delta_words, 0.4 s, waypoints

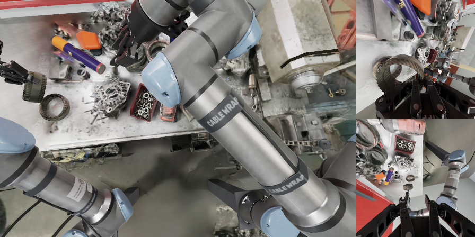R -136 438 258, -64 76 -14, 0 -18 -98, 48. L -529 715 294, 75 63 -21, 66 -74 16, 17. Camera 922, 4 98 21, 100 -5 0

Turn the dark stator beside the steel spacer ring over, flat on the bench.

R right 1 down 2 away 1 tipaway 0 close 1 L left 115 down 86 away 4 tipnear 1 cw 2 tipleft 36 close 17
